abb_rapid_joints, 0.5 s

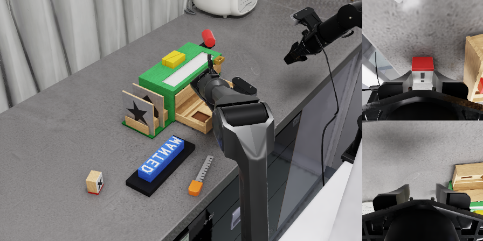R joints -9 59 -45 7 43 -9, 273 -330 127, 62 -5 -79, 9 100 1, 47. L joints -38 115 -87 -33 59 82, 275 -56 30, -14 -49 -86, 96 -27 0, 33. Camera -188 752 806, 49 -60 -63, -78 -63 0
T_ROB_R: MoveAbsJ [-8.9,59.4,-45.3,7.1,43.3,-8.5], vmax, fine, tool0;
T_ROB_R: g_MoveTo 47.1;
T_ROB_L: MoveAbsJ [-38.4,115.2,-86.6,-33.3,58.7,82.2], vmax, fine, tool0;
T_ROB_L: g_MoveTo 33.5;

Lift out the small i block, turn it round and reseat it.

T_ROB_R: g_MoveTo 47.2;
T_ROB_L: MoveAbsJ [-40.8,107.9,-93.7,-23.1,61.9,58.5], vmax, fine, tool0;
T_ROB_L: g_MoveTo 0.0;
